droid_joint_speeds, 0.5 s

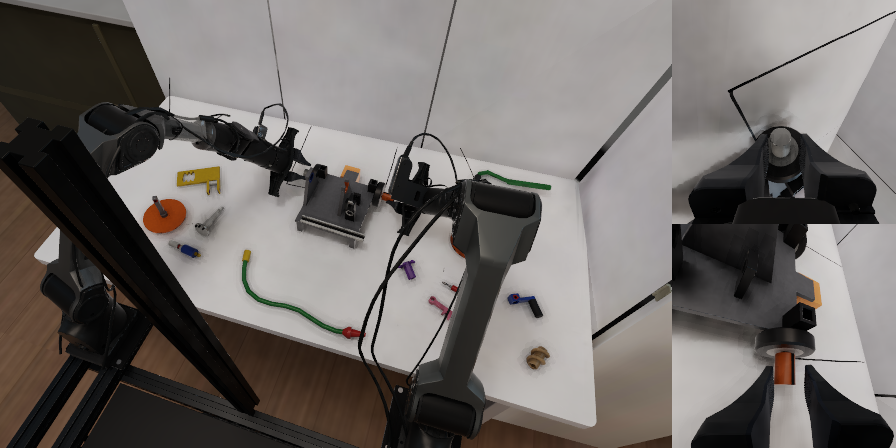R joints 2 126 -68 -88 -40 3, 460 -151 50, 44 65 -62, 84 -5 54, 28. L joints -18 126 -77 -71 18 -30, 480 81 46, 47 -48 -74, 82 -6 57, 28. Camera -159 -195 799, 55 16 -82, 29 -96 0

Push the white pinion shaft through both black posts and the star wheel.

[0.28, -0.36, 0.29, 0.15, 0.55, -0.13, 0.72, -0.02, -0.34, 0.32, 0.58, -0.12, -0.14, 0.66]
